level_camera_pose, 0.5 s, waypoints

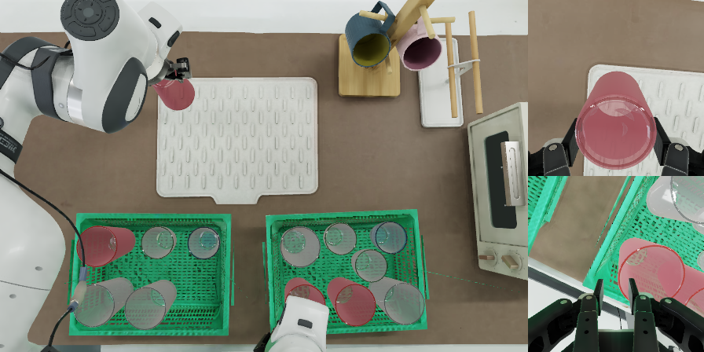R 58 713 -214, 4 100 1, 87 -4 50, 31. L -206 736 292, 0 99 15, 100 -1 9, 68. Camera 879, 2 99 11, 100 -2 0
R515678196504600501587496550031 L449684323500599515600499509068

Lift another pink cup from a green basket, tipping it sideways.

R515678198506600504586493550031 L450687323499599516600500509028
